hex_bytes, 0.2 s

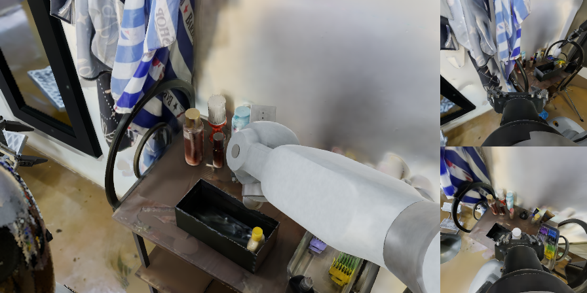R 71 699 522, 5 86 51, 100 0 -9, 31. L -397 714 628, 68 59 43, 52 3 -85, 102. Camera 947, 0 75 66, 100 0 0

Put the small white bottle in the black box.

7357EE93C7FF7F5803D3C800800800800800800000
